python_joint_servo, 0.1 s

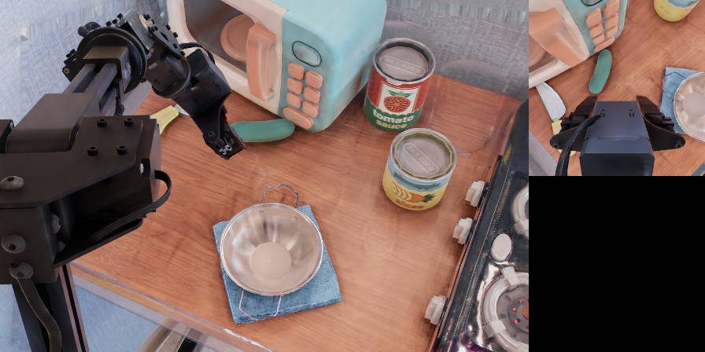R joints 25 22 9 -31 54 86, 363 89 69, 29 -34 -90, -72 -70 3, 48. Camera -2 -101 585, 52 21 -83, 37 -93 0
arm.servo_j([0.432, 0.376, 0.165, -0.543, 0.942, 1.503])
arm.gripper.move(0.048)

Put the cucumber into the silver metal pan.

arm.servo_j([0.437, 0.403, 0.136, -0.564, 0.938, 1.574])
arm.gripper.move(0.054)
